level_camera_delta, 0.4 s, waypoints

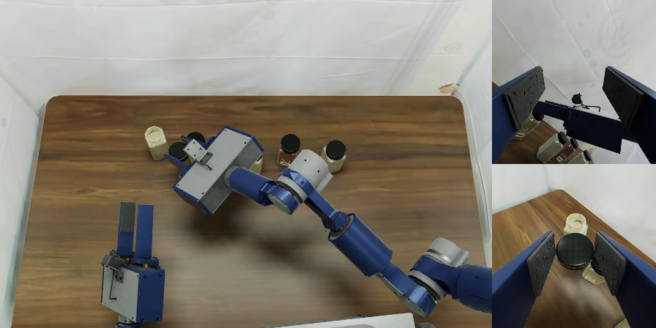R -130 1060 382, -62 62 49, 62 -1 78, 40. L -188 959 236, 6 -28 96, 58 -77 -26, 61. Camera 1205, 0 95 32, 100 0 0

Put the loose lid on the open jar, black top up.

R480505519499500500460 L507487522500500500501
